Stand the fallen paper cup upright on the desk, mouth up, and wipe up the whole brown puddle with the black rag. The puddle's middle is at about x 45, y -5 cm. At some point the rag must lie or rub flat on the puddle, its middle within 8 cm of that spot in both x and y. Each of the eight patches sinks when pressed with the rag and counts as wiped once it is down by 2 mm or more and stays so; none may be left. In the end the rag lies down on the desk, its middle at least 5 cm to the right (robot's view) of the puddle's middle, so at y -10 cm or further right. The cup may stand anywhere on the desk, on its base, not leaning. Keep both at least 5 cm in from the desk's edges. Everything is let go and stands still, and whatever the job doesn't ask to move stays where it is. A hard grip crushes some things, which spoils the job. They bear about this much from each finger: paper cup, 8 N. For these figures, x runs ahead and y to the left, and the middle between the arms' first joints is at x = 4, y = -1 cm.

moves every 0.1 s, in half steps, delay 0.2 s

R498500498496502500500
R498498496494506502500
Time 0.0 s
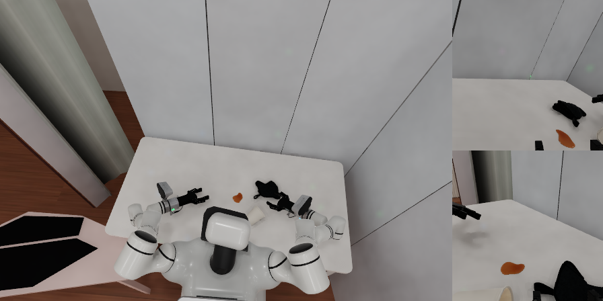C557 R560811384434545560567498574064e573745316 L477808388584530544553461425064e432746325

R488494493486510505500
R483494489480516505500
R475492488476518506500e425496525
R473492482470520508500e426490529
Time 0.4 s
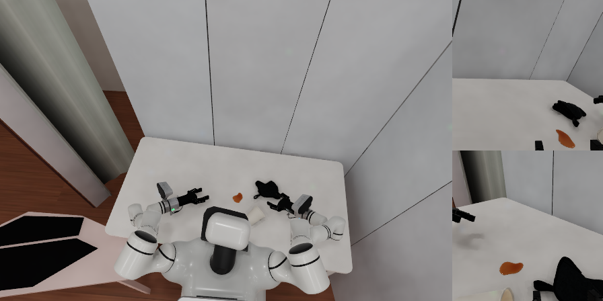C557 R561811382438549561572505569064e568746317 L477808388584530544553461425064e432746325

R471490484468518508500
R471490486470520508500
R473492484472522506500e444444564
R471484490470518506500
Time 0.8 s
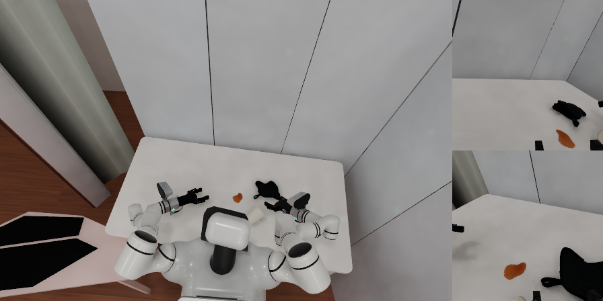C557 R558810379445559560582524552064e554744322 L477808388584530544553461425064e432746325

R478482493472518506500
R479486489472520506500
R481488487470522506500
R481486489470520506500
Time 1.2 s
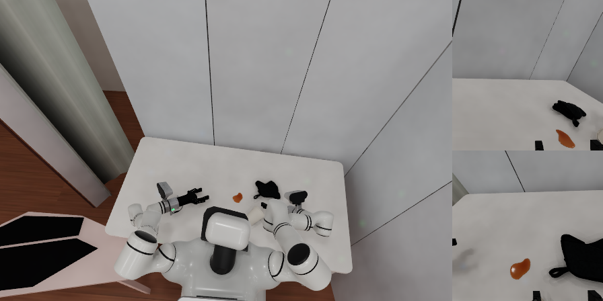C557 R554808375451569554587538531064e544734331 L477808388584530544553461425064e432746325

R481488487470520506500
R483488485472522504500e467444524
R483490485472522504500e471440524
R486486493472522506500
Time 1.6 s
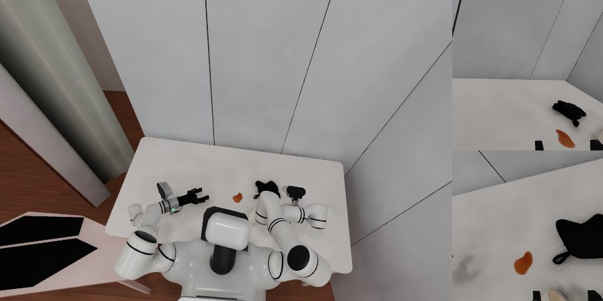C557 R550806371456578545588547505064e537726335 L477808388584530544553461425064e432746325

R485492491470522506500
R485498485470522506500
R481504483472522506500e489448517
R481510481470522506500e497444518
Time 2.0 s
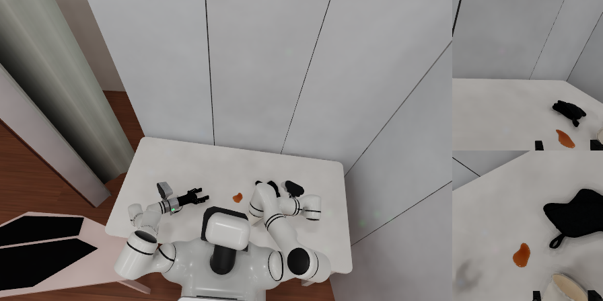C557 R547805368459584536585549482064e532717338 L477808388584530544553461425064e432746325

R485506489472522504500
R483508489472522506500
R481512481472518506500e511468513
R487510487478516505500e515464515
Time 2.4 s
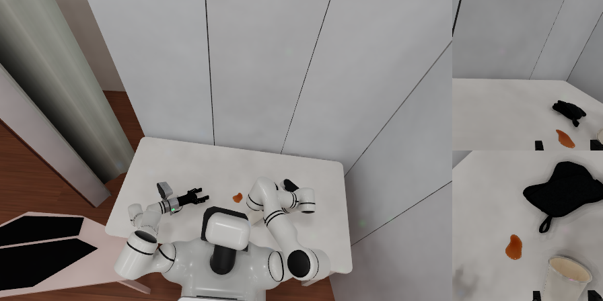C557 R543807363460589522576546453064e530708341 L477808388584530544553461425064e432746325

R494504496484514503500
R498502500492508501500
R494502494492504501500
R494504494490508503500e517478511
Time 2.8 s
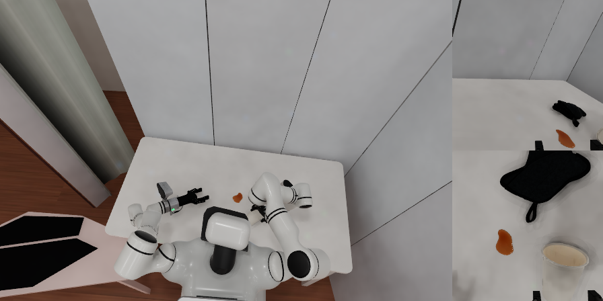C557 R540809360459590513568540439064e532704343 L477808388584530544553461425064e432746325

R492506493490508503500e521476513
R500502500490510501500
R498502498492508503500
R496504494492504503500
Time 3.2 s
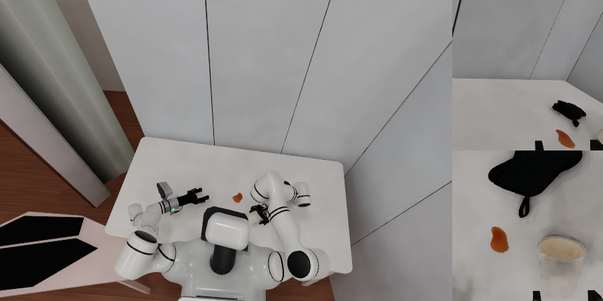C557 R538810359458590508564536432064e534701344 L477808388584530544553461425064e432746325

R498504494494504500500
Re506492504
Re506492504
R502498504
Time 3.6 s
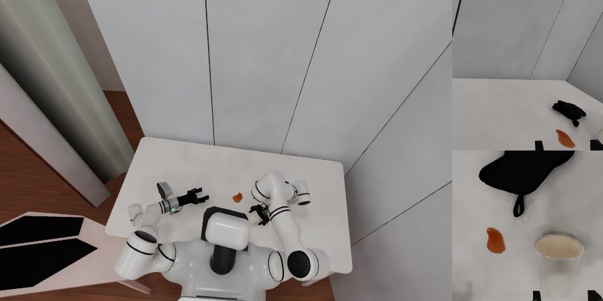C557 R538811358457590506561534428064e535701344 L477808388584530544553461425064e432746325

hold
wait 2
R500508502
R496516504
R490532505500498500500
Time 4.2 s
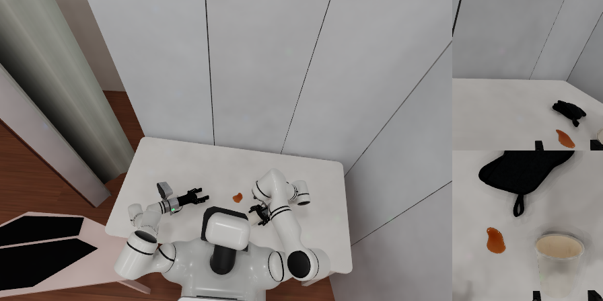C557 R538811358457590506561534428064e536700345 L477808388584530544553461425064e432746325

R486538503
R492528499e516508503
R492524499e518504505
R496522506
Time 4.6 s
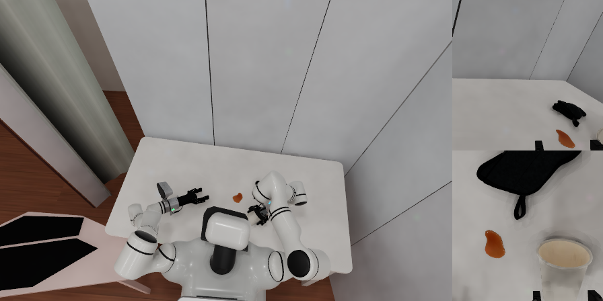C557 R536816359457590506562534429064e536703344 L477808388584530544553461425064e432746325

R494520502
R494514498
R494512498
R494512498e514500505
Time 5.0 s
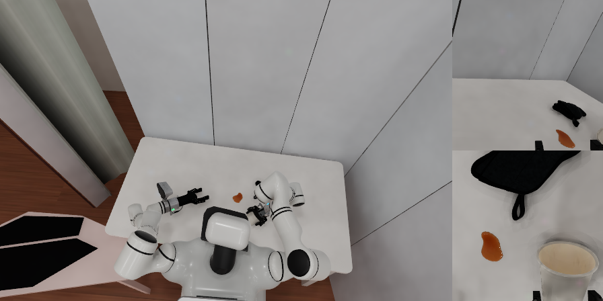C557 R535820360458590506562534429064e538704345 L477808388584530544553461425064e432746325

R494514498e516500505
R500512502
R498508502
R494508498
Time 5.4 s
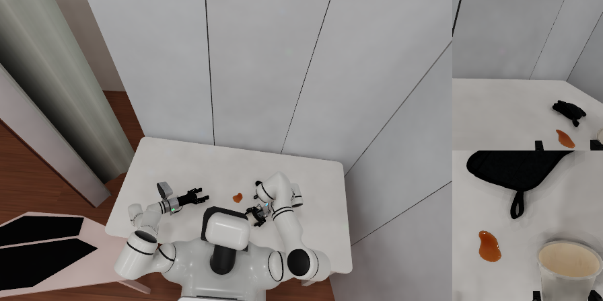C557 R534823360457590506562534429064e540705345 L477808388584530544553461425064e432746325

R494510498
R496506496500500502495e512500503
R498502498500500502495e512496503
R502500502500502500495
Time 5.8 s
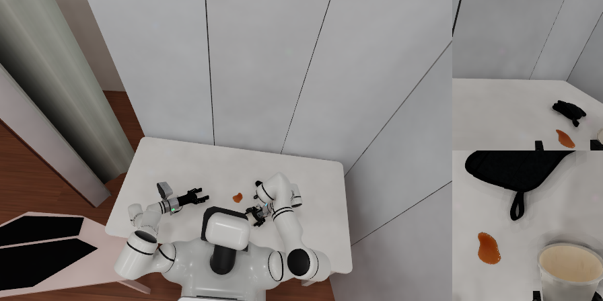C557 R534824361458590506562534429064e540706345 L477808388584530544553461425064e432746325

R500502500500500500495
R500502500500500500495
R500500498500500500495
R500500498500500500495
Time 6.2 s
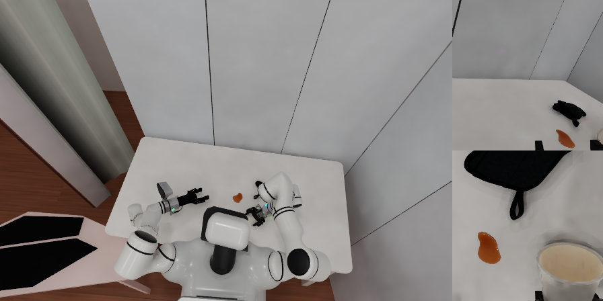C557 R533824361457590506562534429058e541705345 L477808388584530544553461425064e432746325

R500500498500500500508
R498500500
hold
hold
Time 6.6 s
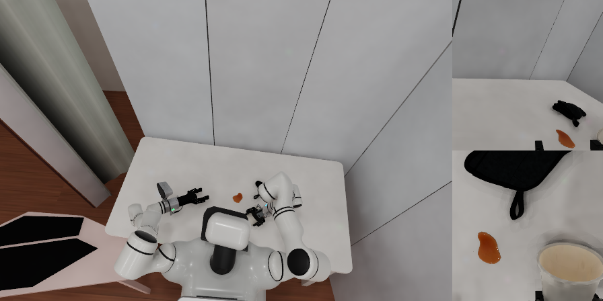C557 R533824361457590506562534429058e541705345 L477808388584530544553461425064e432746325

hold
R502494500502500498500
R504486500504498498500
R510472503511496491500
R514462505517496489500
R520464507521494485500
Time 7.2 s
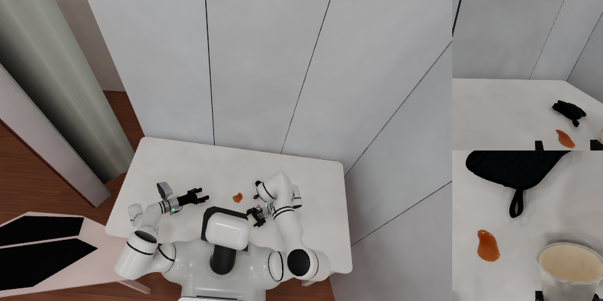C557 R534822360459591507564534431058e539703345 L477808388584530544553461425064e432746325

R528468506527494480500
R530480504529494478500e465480488
R532490502529492476500e471498488
R538494504531494476500
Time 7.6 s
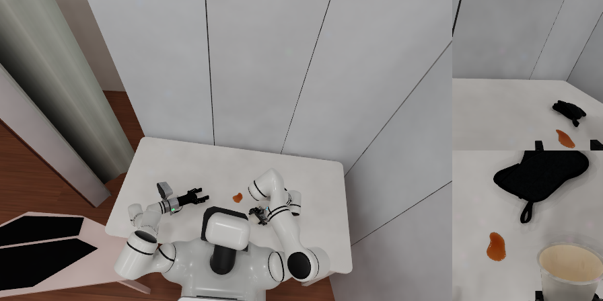C557 R539816360469593521572537441058e532698343 L477808388584530544553461425064e432746325

R538496502531494476500
R534498496529492476500
R534496496529490476500e489544485
R536498496529488476500e505548490
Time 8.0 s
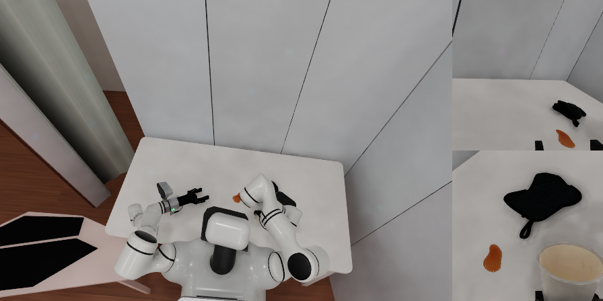C557 R546815360484590540581535453058e525702339 L477808388584530544553461425064e432746325

R544498499531494478500
R540504495531492478500
R537510490529494478500e565566506
R544512495529496478500e580572503
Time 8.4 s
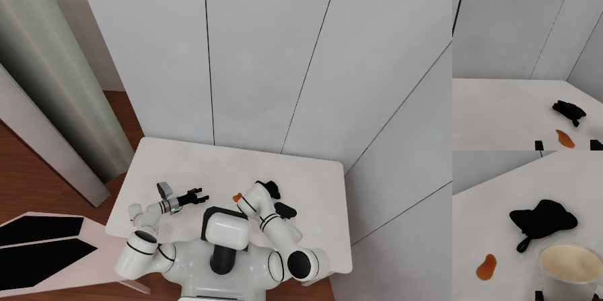C557 R553814360494581558591529469058e525713336 L477808388584530544553461425064e432746325

R548512497531496478500
R546512493531496478500
R541516485529494478500e580580461
R543516487527494478500
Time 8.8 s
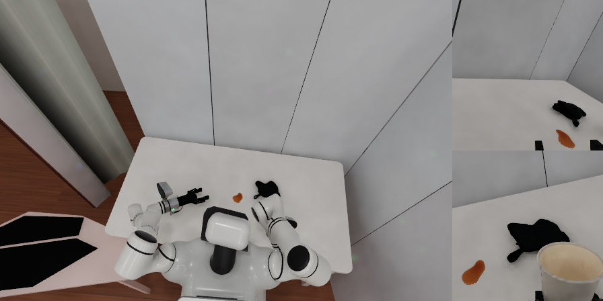C557 R560816360502567574596518481058e539727334 L477808388584530544553461425064e432746325

R545514489527494480500
R533518488523494482500e556556440
R523522486517498489500
R521516491512500493500
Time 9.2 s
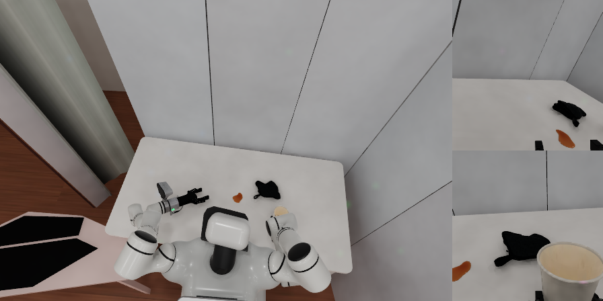C557 R567819359506550587599505490058e551741325 L477808388584530544553461425064e432746325

R514516493506500496500
R506516496e533510482
R502514498502498498500e537506486
R510510499
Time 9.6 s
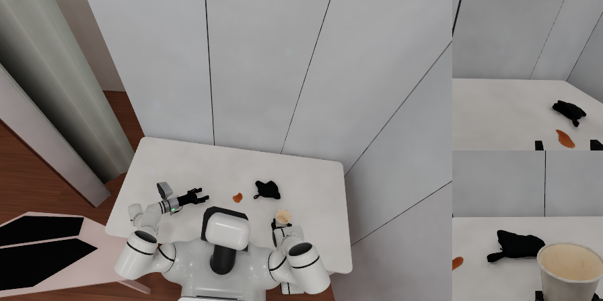C557 R570823358507543590600502492058e557747317 L477808388584530544553461425064e432746325

R510508497
R504508498
R504510500e527504488
R502506500e533502488
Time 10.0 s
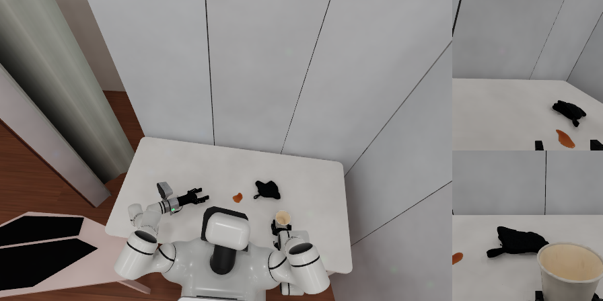C557 R571825358507542591600501492058e562748315 L477808388584530544553461425064e432746325

R508502499
R508502497
R504502498
R504502498
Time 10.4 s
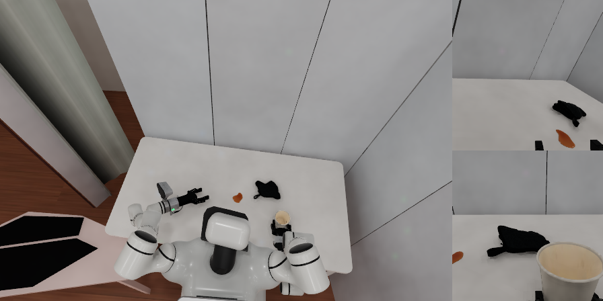C557 R570826358506542591600501492058e565748313 L477808388584530544553461425064e432746325

R504502498
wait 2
R502502498500500498514
R502502500500500498506
hold
R496496502
R496496502
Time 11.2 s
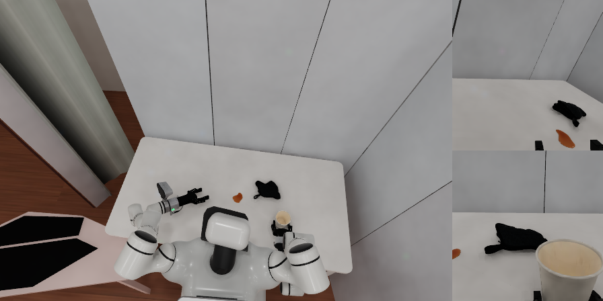C557 R571826358507542590600500492063e565748313 L477808388584530544553461425064e432746325

R496498502
R498494494
R499490484
R498482462
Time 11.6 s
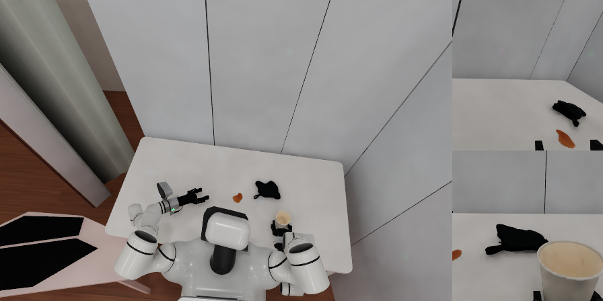C557 R571826358507542591600500492063e566749313 L477808388584530544553461425064e432746325

R496476444e525506476
R492466438498500500500e531504480
R496454440496498498500
R490440469492492497500
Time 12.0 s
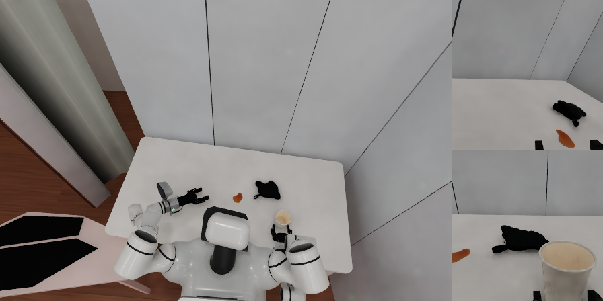C557 R569822350506542591600500493063e567749312 L477808388584530544553461425064e432746325

R480430495488486495500
R474422536483478491500e518438591
R472426558477476489500e517410611
R483442577479476491500
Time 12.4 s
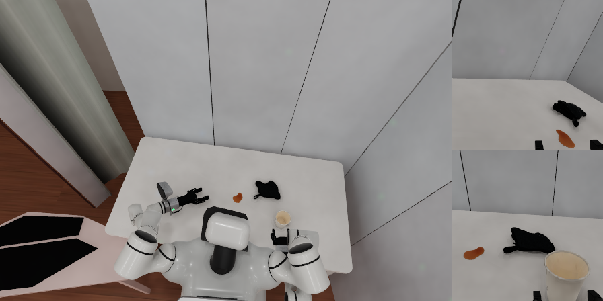C557 R566810344501550587600496501063e569744318 L477808388584530544553461425064e432746325

R487466579481476491500
R494480559488482493500
R496488558488482493500
R494500567481478491500
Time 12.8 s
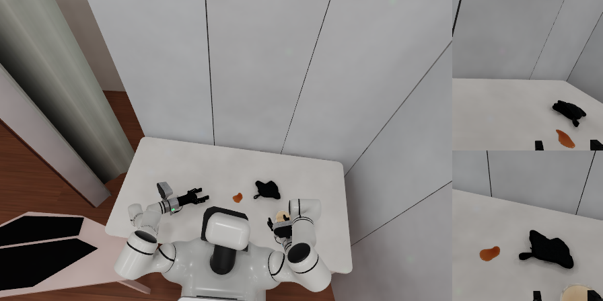C557 R562801356491563577598492518063e569724338 L477808388584530544553461425064e432746325

R494494565485482491500
R492496567488482493500
R490506569482480493500
R492502567485482491500
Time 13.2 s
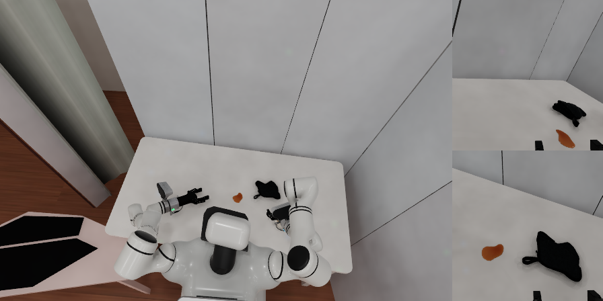C557 R560802367485573567594490532063e562704347 L477808388584530544553461425064e432746325

R490508565488480493500
R490520563486480493500
R492520565485482491500
R495512540492488495500
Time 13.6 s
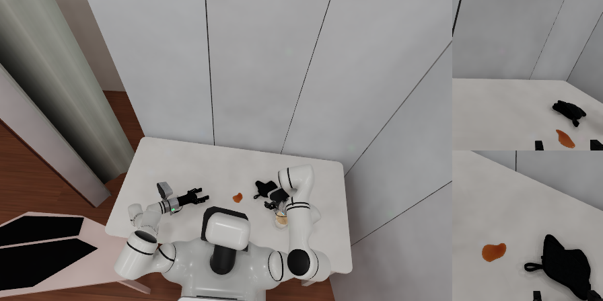C557 R559805379480581555589491545063e556690349 L477808388584530544553461425064e432746325

R494512532494490496500
R494520528490492497500
R496516530494490496500
R499514522494492496500
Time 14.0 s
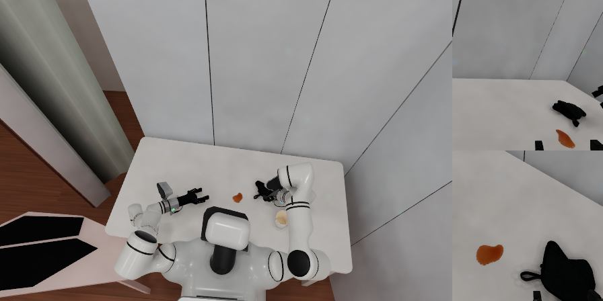C557 R557808388479586547584492553063e555686348 L477808388584530544553461425064e432746325

R499514516494496498500
R497510516496496498500
R500506506
R498506504498496498500
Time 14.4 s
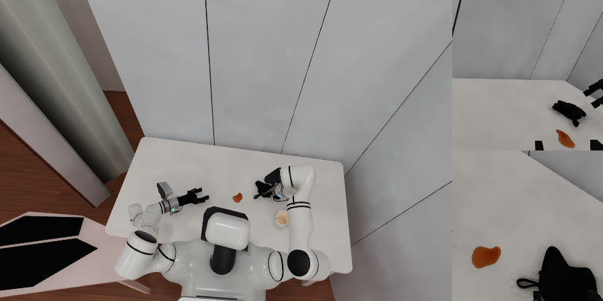C557 R557810393479588542582492557063e556687348 L477808388584530544553461425064e432746325

R496508506
R495508508498498500500
R496508506496498500500
R499508508496496498500
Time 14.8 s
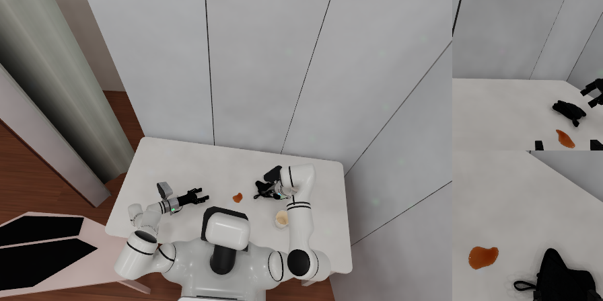C557 R557811395479589541581492559063e556688348 L477808388584530544553461425064e432746325

R498506504
R500504498
R502504498
hold
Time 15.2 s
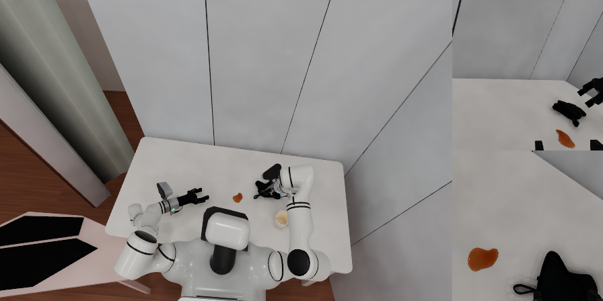C557 R556812397478589539580493560063e556689349 L477808388584530544553461425064e432746325

hold
R502502498
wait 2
R495502508
R487504519
R472512538
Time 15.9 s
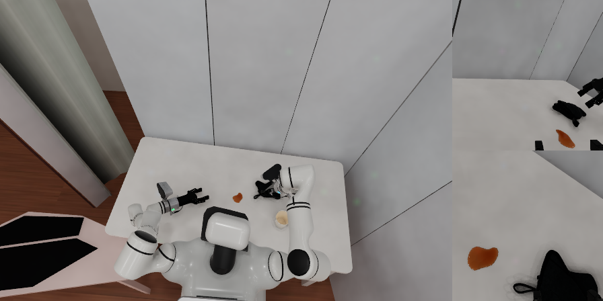C557 R556813397479590539580493560063e556690349 L477808388584530544553461425064e432746325

R465518546
R472514530
R479522519
R483526521
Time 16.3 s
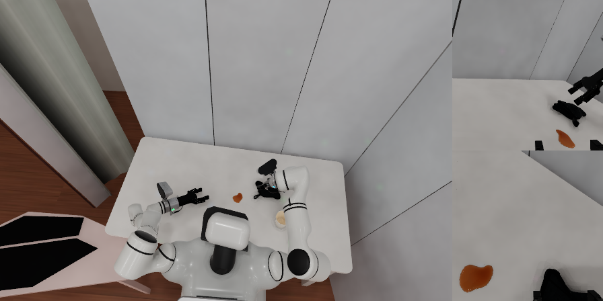C557 R551815405479589539580493559063e553694348 L477808388584530544553461425064e432746325

R479526517
R485518509
R490518505
R492518505
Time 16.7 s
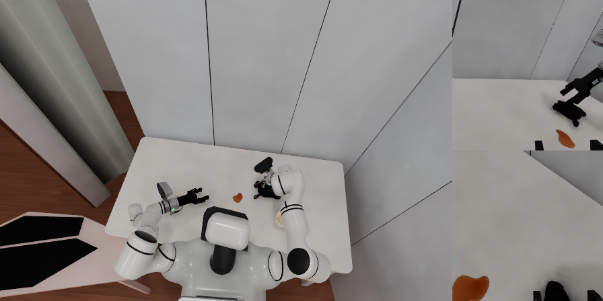C557 R549818409479590539580493559063e551700348 L477808388584530544553461425064e432746325

R492518503
R492514503
R494512502
R496510500
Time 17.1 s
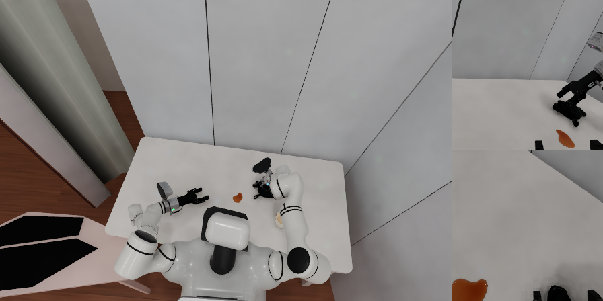C557 R547822411479590539580493560063e551705347 L477808388584530544553461425064e432746325

R496510500
R496510502
R494510502
R496506498500500502465
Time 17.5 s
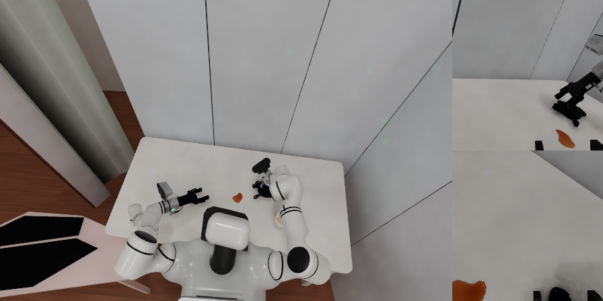C557 R547824411479590539580493560063e551708346 L477808388584530544553461425064e432746325

R496502498500500502465
R498500500500500500476
R500498502500500500493
R498498502500500500494
